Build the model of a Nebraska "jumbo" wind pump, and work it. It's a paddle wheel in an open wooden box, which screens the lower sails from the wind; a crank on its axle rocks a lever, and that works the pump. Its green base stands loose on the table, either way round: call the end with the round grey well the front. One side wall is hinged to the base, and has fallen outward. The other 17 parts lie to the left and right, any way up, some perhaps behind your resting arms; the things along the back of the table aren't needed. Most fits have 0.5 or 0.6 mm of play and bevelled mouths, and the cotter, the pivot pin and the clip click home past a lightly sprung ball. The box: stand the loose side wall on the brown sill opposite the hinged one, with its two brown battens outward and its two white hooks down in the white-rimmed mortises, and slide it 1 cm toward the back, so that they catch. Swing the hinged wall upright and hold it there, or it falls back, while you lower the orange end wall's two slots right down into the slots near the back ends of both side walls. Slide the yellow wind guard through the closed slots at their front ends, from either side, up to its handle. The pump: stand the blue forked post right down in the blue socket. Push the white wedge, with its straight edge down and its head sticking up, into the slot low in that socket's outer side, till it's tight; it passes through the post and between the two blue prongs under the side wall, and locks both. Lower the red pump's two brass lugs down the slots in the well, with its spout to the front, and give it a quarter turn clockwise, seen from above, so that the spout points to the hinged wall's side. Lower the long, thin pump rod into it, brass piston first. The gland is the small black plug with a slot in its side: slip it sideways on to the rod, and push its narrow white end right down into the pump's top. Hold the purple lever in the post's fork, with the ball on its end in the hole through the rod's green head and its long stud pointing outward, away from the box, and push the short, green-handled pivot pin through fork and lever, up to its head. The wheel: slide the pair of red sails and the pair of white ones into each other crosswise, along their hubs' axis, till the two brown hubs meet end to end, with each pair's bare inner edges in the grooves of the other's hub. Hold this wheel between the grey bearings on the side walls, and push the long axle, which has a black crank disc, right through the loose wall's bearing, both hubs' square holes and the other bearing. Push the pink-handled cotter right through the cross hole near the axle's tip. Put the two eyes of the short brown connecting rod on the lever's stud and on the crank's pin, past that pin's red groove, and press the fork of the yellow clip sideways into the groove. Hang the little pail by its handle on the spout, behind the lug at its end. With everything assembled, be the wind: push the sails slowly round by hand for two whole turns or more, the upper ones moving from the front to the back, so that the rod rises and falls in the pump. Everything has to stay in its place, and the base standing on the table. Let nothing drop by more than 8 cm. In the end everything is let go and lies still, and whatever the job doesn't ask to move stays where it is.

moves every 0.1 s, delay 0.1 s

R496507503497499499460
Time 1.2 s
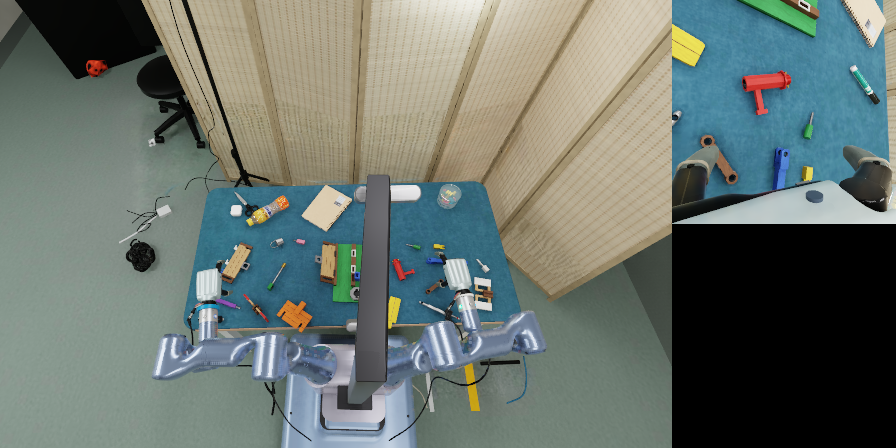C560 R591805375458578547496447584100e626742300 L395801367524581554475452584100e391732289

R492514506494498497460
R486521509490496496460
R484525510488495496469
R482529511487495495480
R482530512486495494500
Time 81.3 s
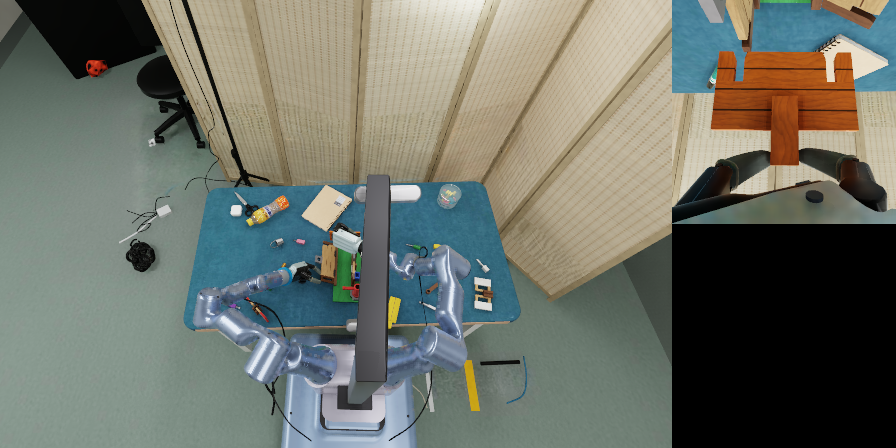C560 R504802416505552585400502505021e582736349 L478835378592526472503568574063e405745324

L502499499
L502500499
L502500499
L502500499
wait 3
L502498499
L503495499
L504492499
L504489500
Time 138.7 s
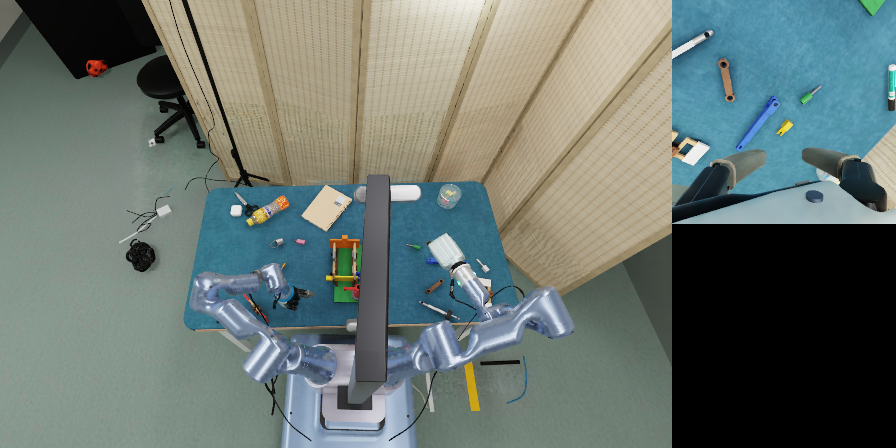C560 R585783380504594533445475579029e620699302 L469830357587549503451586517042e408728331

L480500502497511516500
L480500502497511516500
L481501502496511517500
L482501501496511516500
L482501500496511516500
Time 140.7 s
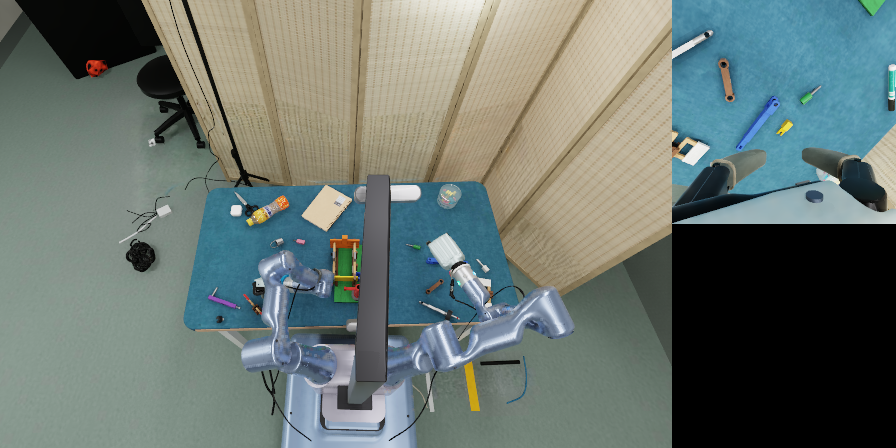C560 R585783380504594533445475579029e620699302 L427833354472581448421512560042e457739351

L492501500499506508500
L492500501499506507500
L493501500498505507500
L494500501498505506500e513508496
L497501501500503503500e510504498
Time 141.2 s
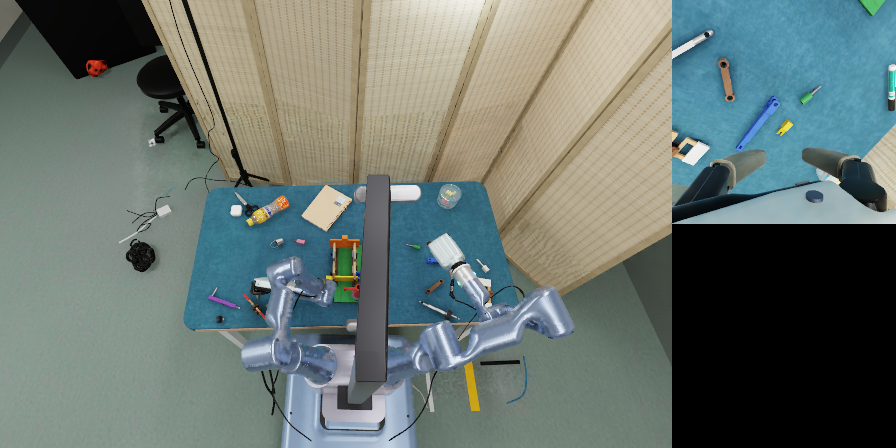C560 R585783380504594533445475579029e620699302 L423833353459575448425505566042e461745350

L497501501500503503500
L495501501499504505500
L495500501499504506500
L498500501500502503500
hold
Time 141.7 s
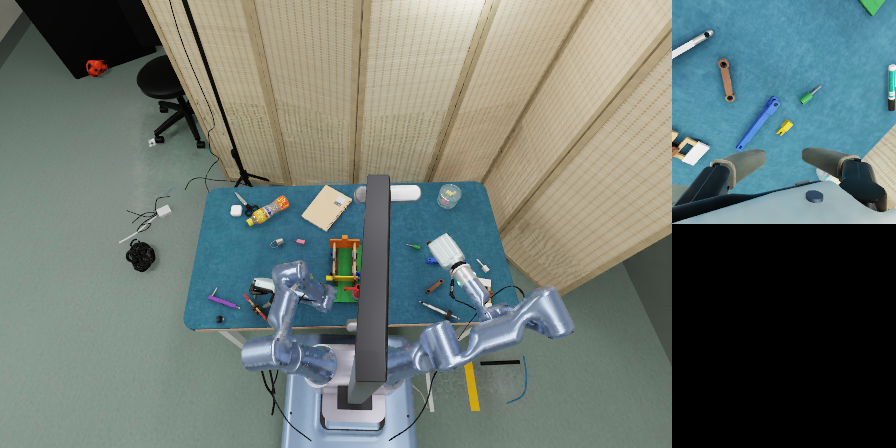C560 R585783380504594533445475579029e620699302 L421833353451571449428501570042e465748349

L501500502
L501500502
L501500502
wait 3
L500509500
L499517499
L498520496
L498517496
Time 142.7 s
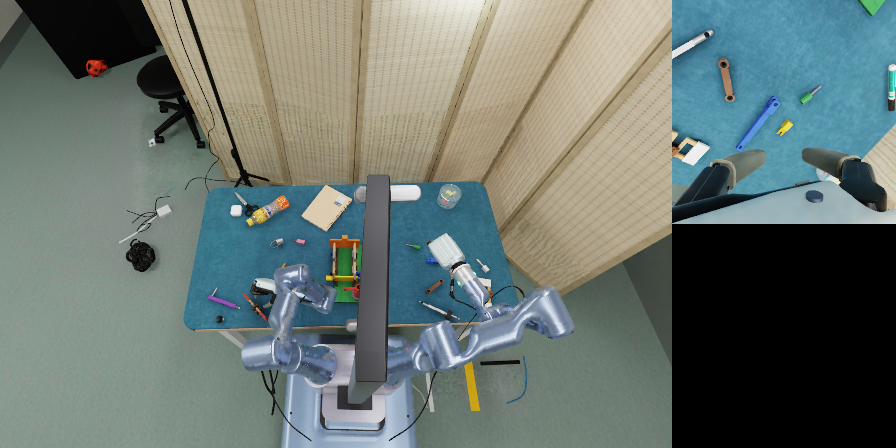C560 R585783380504594533445475579029e620699302 L421837354450571450429500570042e466752347

L497512495
L496509495
L495507495
L496506495
L496506495
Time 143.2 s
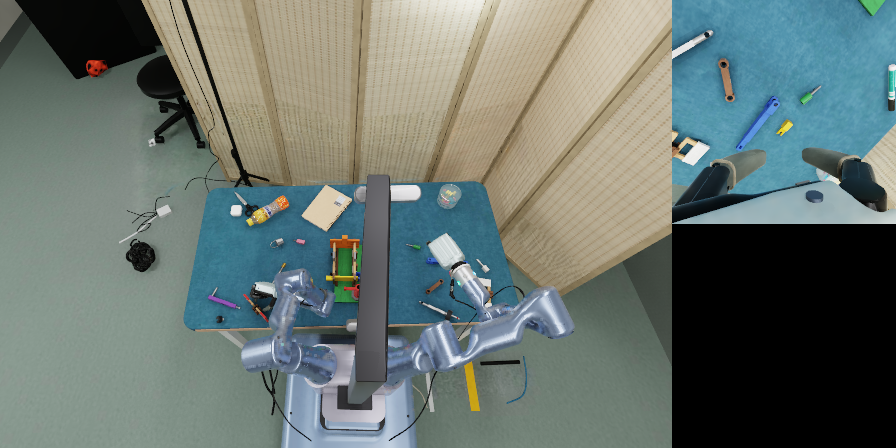C560 R585783380504594533445475579029e620699302 L419842352450571450429500570042e465756345

L496506495
L496505496
L498503497499500500460
L499502499499500500460
L500501499500500500479
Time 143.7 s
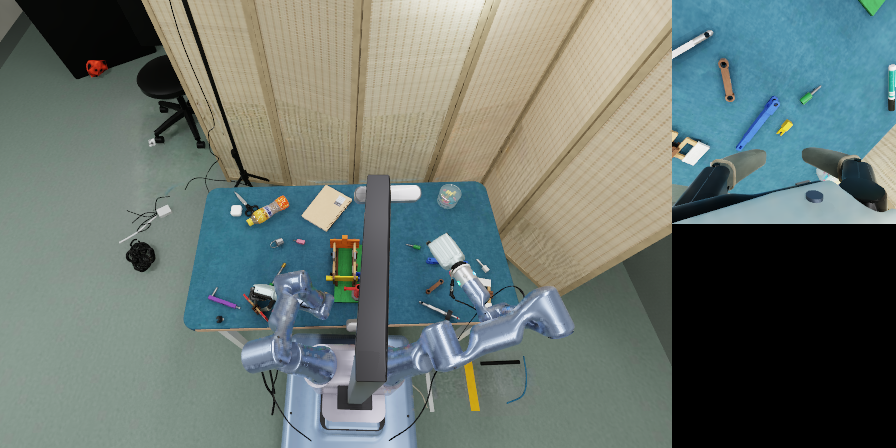C560 R585783380504594533445475579029e620699302 L418843351450571450429500570025e465758345

L500501499500500500479
L500501499500500500479
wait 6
L500495499
L500489499
L500478500
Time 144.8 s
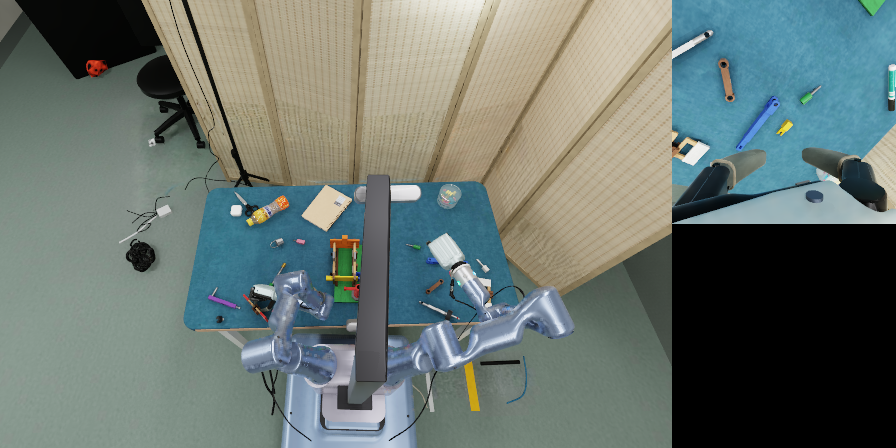C560 R585783380504594533445475579029e620699302 L418843350450571450429500571025e465757345

L499470503
L499479503
L500491503
L501498501
hold
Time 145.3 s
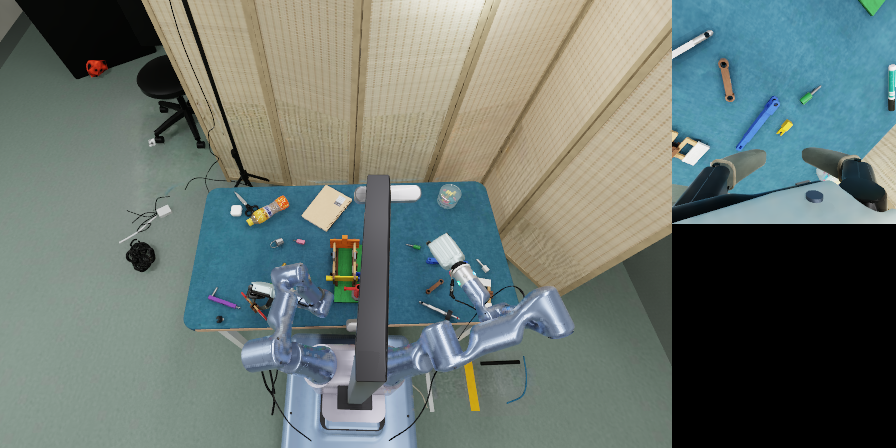C560 R585783380504594533445475579029e620699302 L418835350450571450429500571025e463750348

L500498501
L500498501
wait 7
L501494493497498497490
L502488487494496494490
L503483481492493490490
L505481478491492488490
L508482475491491487490
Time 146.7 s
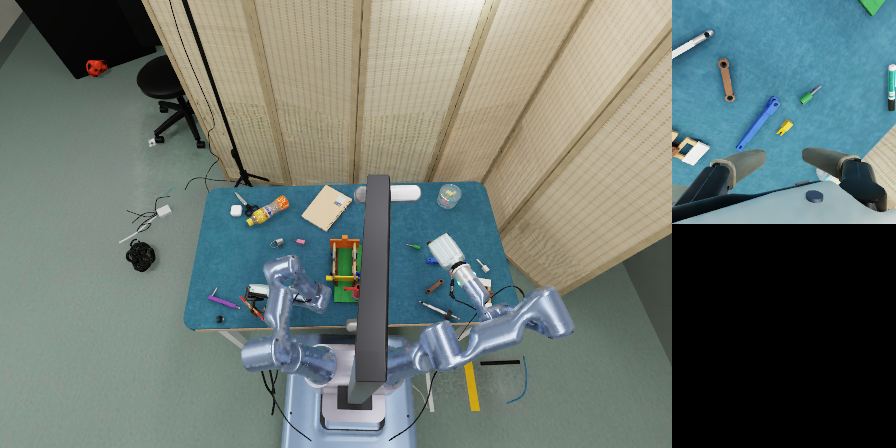C560 R585783380504594533445475579029e620699302 L419830344461570441426514565025e458741351

L511485474490491486490
L514489474490491484490
L516492476492490484490
L519495478493491484490e474473494
L521498480493491483490e474477493
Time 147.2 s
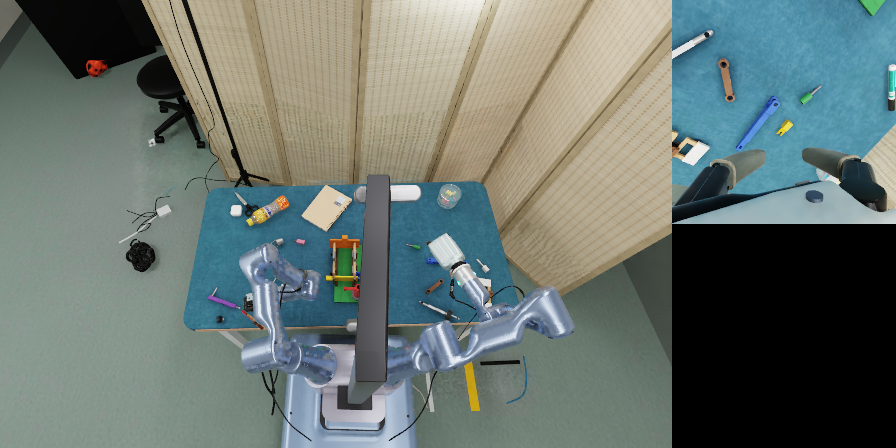C560 R585783380504594533445475579030e620699302 L427824330491565424425546548025e442724350

L524501483494492482490
L525502486496491482490
L527504489497492481490
L527505491497492481490
L528506496499492481490
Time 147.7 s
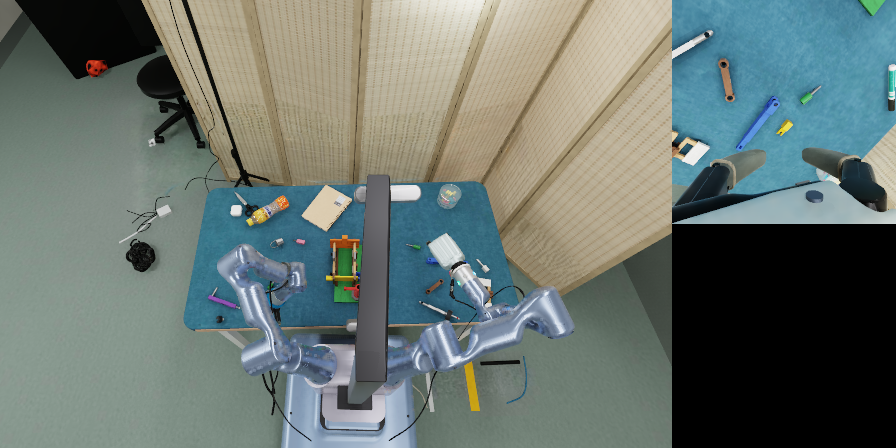C560 R585783380504594533445475579030e620699302 L439824324517557420438569536025e430717346

L529506500500491481490
L528506505502492481490
L527507508503492482490
L524506514505493482490
L522504518507492482490
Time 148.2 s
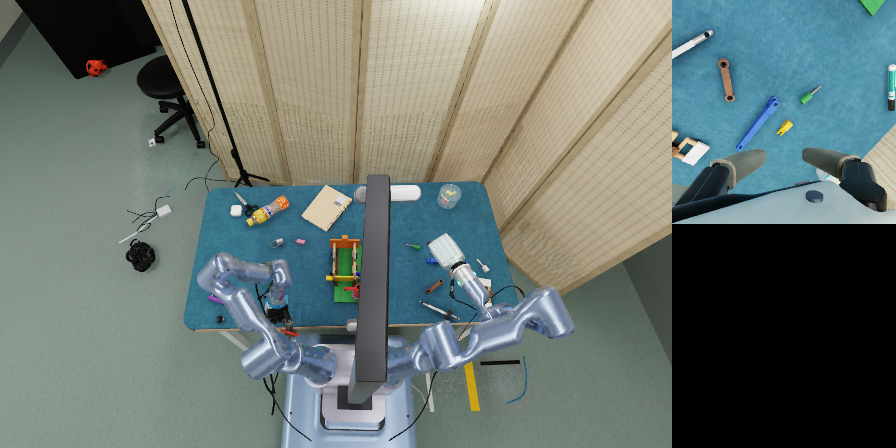C560 R585783380504594533445475579030e620699302 L453827326544549425460586532025e418716338

L517502524509492483490
L514501526510493484490
L509499531512493485490e482497481
L505496533513493486490e483496480
L498494536514493488490
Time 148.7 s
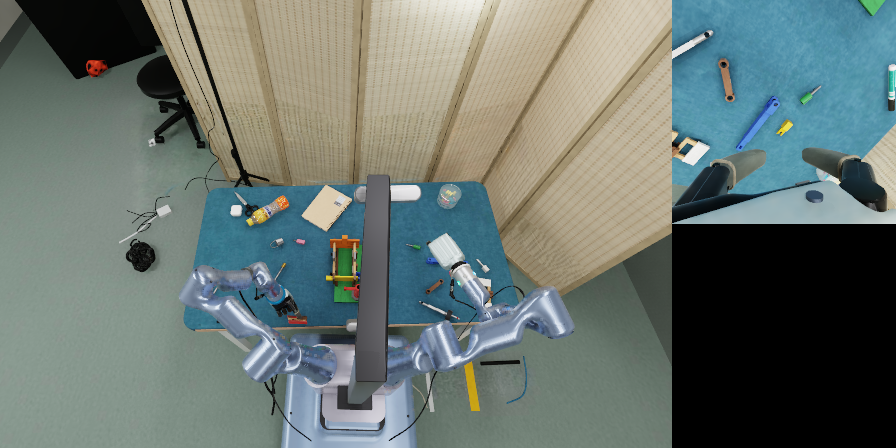C560 R585783380504594533445475579030e620699302 L461827338565545439481588544025e408716329

L494493537515493489490
L494496524510495494490
L490495522510495495490
L487493527513495494490
L487494524511495496490
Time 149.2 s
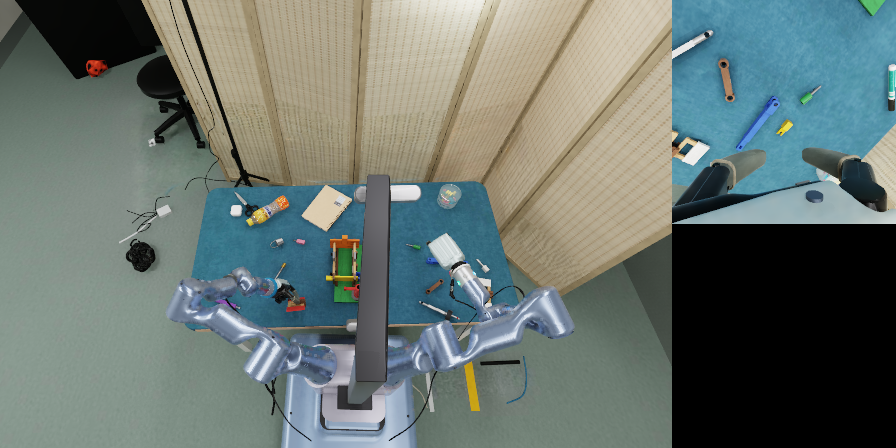C560 R585783380504594533445475579030e620699302 L459824352576547455488578561025e401716319

L484496522511496497490
L481495525514496497490
L480496522512495498490
L478497519511496499490e489512477
L475497522513496499490e489516474
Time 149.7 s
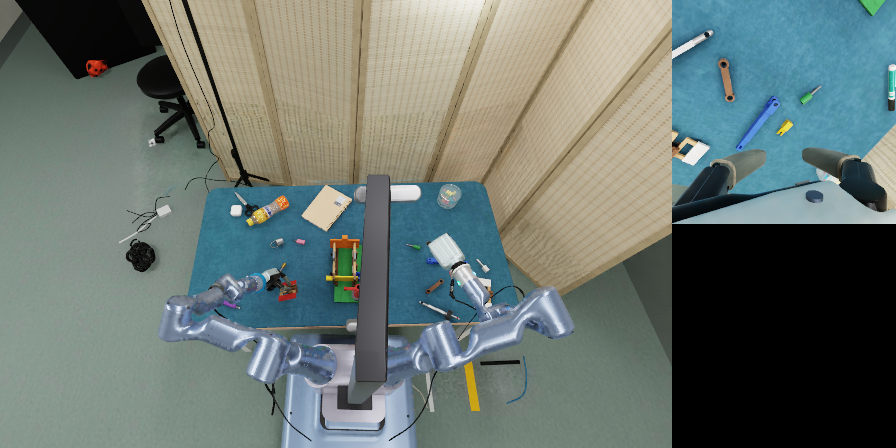C560 R585783380504594533445475579030e620699302 L449821365581552472486563577025e395720307

L476498520512496500490
L474501516512495500490
L471502516513495501490
L470504514511495501490
L471505512511495502490
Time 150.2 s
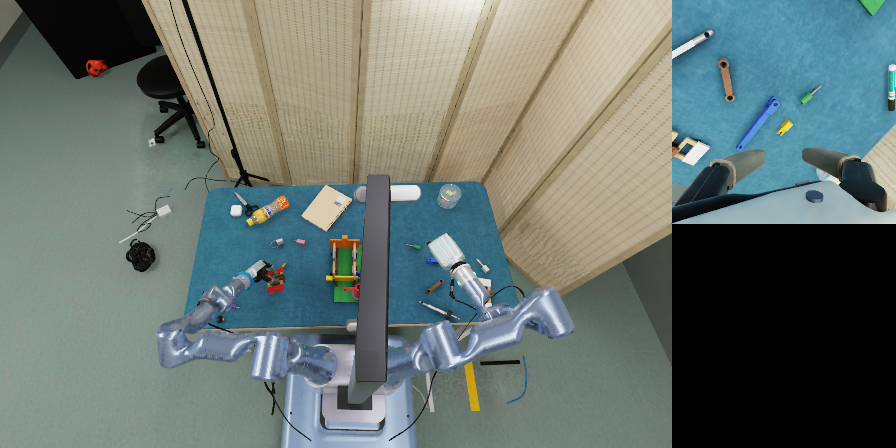C560 R585783380504594533445475579030e620699302 L437821373580558488480545587025e392730295

L469506513513496503490
L469508511512495503490
L469511508511495503490
L469513507511495504490
L467515506511495504490
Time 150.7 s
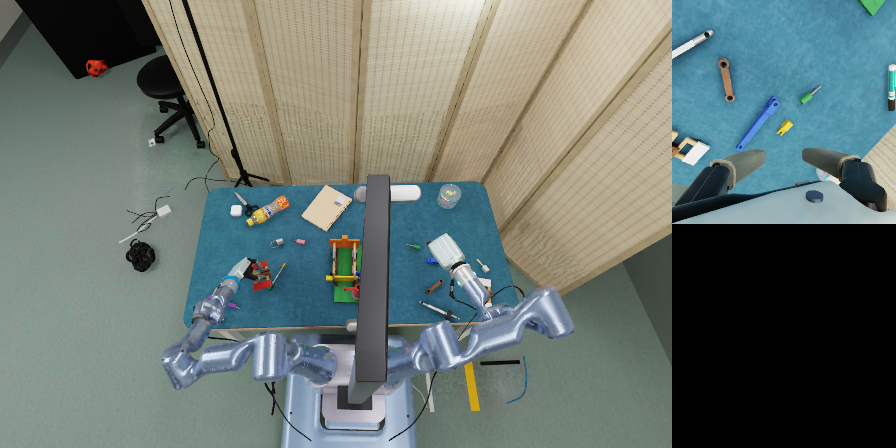C560 R585783380504594533445475579030e620699302 L419825379575566507471523593025e394744283

L471515504510496504490
L476515502508497504490
L481513501507497503490
L484511501506498502490e511521493
L490507500504498501490
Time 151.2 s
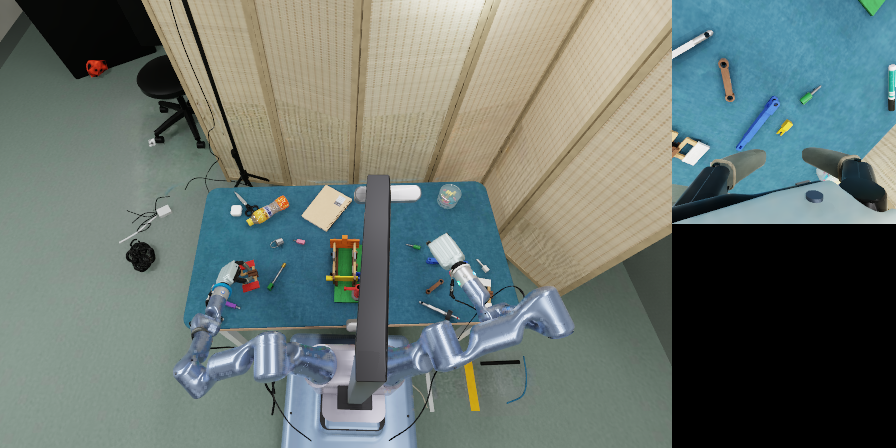C560 R585783380504594533445475579030e620699302 L408831381570569520465508593025e398755279

L492508499503499503490
L493506499502499501490
L493506498502499501490
L494505499
L496505500502499501490
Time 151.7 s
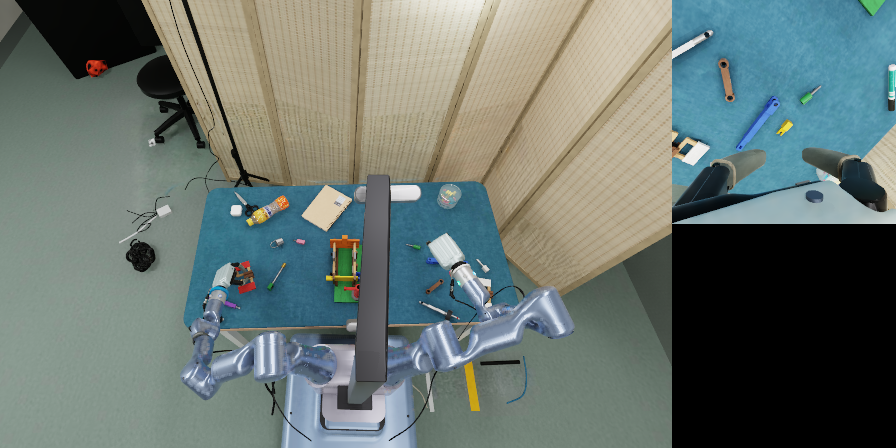C560 R585783380504594533445475579030e620699302 L403834381567570524463503593025e401761278

L495506500502499501490
L496505500503499501490
L496504499
hold
hold
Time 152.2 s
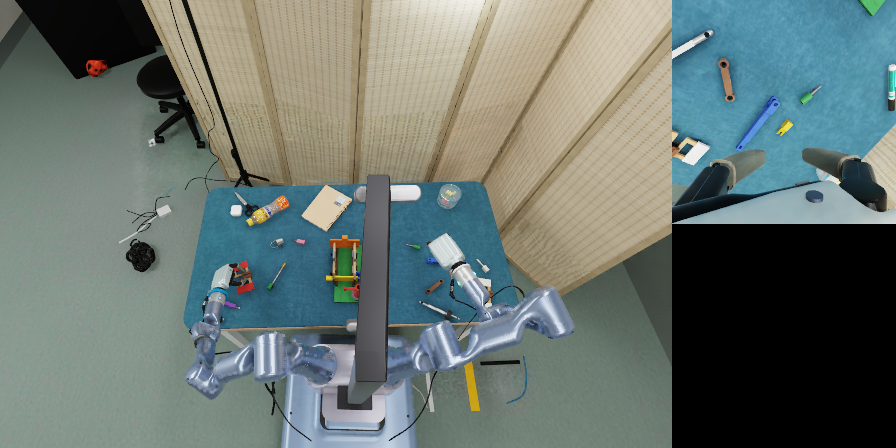C560 R585783380504594533445475579030e620699302 L401836381565571527462499593025e403764278

hold
hold
L500507499
L499512499
L500513499501499500490
L502510500
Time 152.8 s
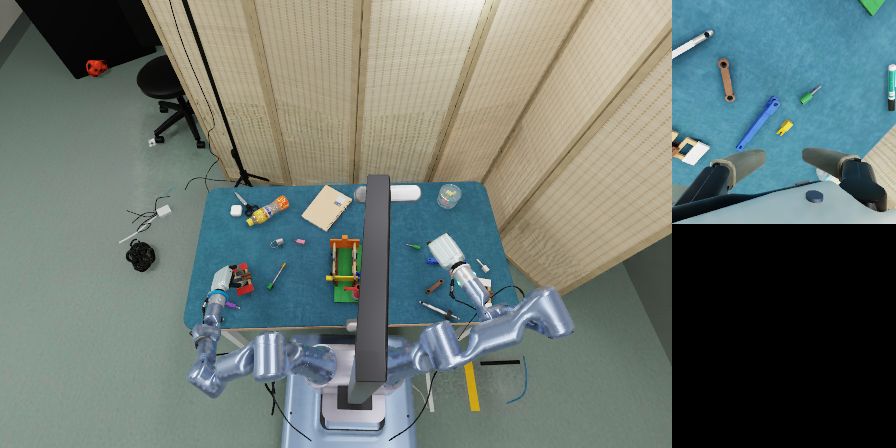C560 R585783380504594533445475579030e620699302 L400839380564571528462499592025e404765279

L502508501
L502505501
L503505501
L502506501
L502508501
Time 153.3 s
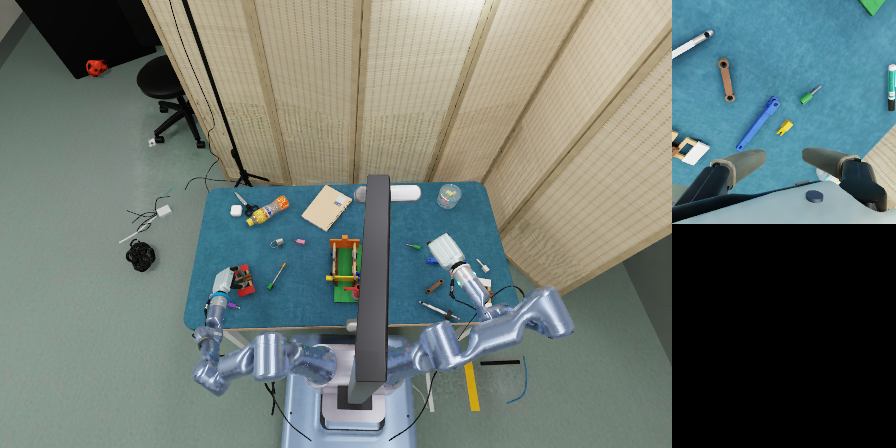C560 R585783380504594533445475579030e620699302 L400842380564571529461498592025e405768280

L502506501
L502503501
L502500501
L502500500
L502500500
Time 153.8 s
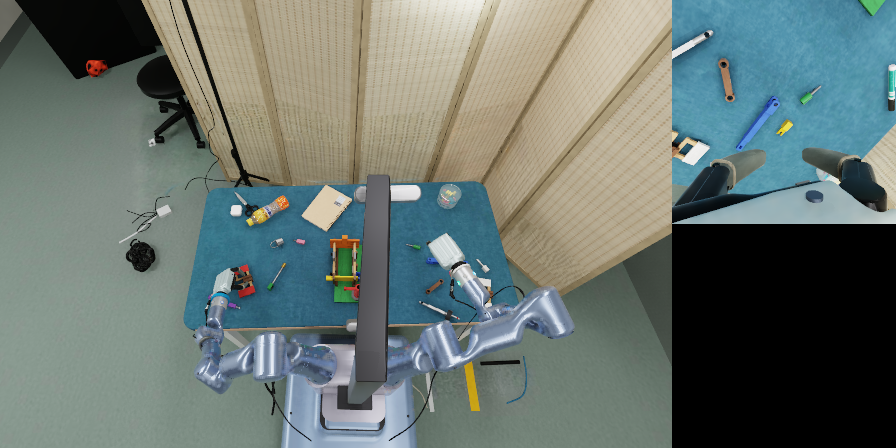C560 R585783380504594533445475579030e620699302 L401844380564571529461498592025e406769282

hold
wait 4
L501500500500500500516
L500500500500500500516
L500500500500500500514
L499501500500500500505
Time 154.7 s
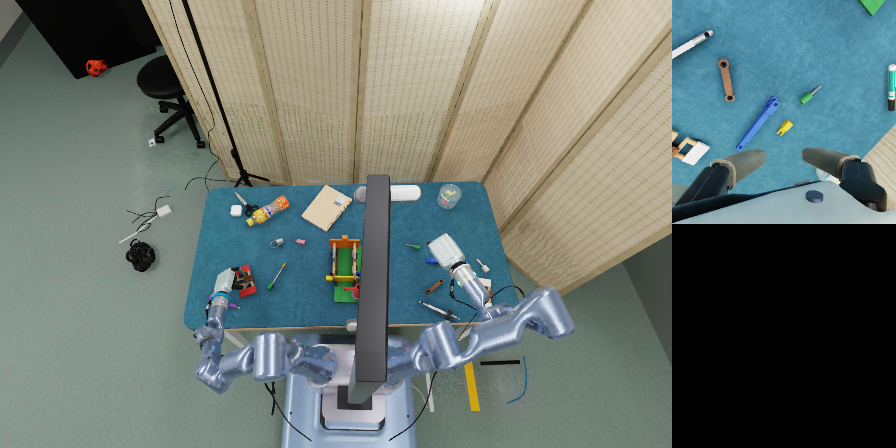C560 R585783380504594533445475579030e620699302 L401844380565571529461498592029e406769282

hold
hold
hold
L496495498
L492491496
